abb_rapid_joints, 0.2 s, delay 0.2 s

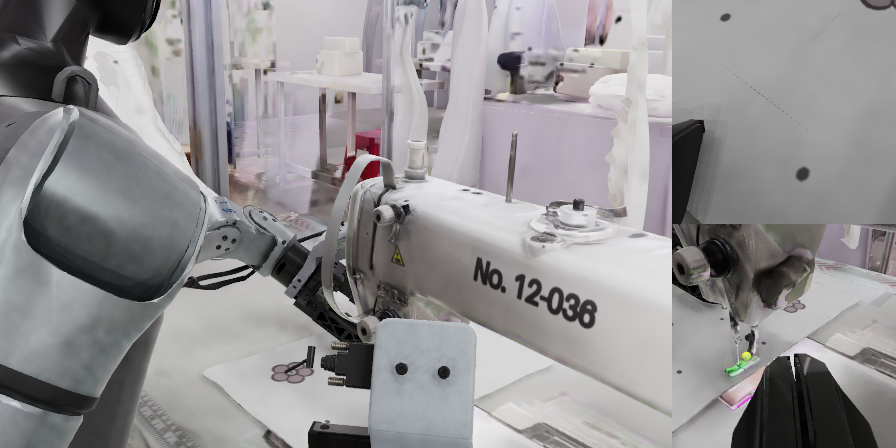R joints 21 -8 -28 -35 24 6 69, 185 -148 107, 72 70 -6, 70 -72 -1, 0. L joints -33 36 -5 1 -11 39 -48, 349 119 12, 54 -63 -56, -75 -66 1, 82. Camera -81 -429 345, 54 79 -29, 83 -56 0
T_ROB_R: MoveAbsJ [20.9,-8.4,-28.0,-35.2,24.0,5.6,68.9], vmax, fine, tool0;
T_ROB_R: g_MoveTo 0.0;
T_ROB_L: MoveAbsJ [-33.0,36.1,-5.1,1.0,-11.0,39.2,-47.7], vmax, fine, tool0;
T_ROB_L: g_MoveTo 81.7;

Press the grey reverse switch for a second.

T_ROB_L: MoveAbsJ [-38.5,35.0,-6.7,11.4,-9.4,37.1,-47.7], vmax, fine, tool0;
T_ROB_L: g_MoveTo 81.8;
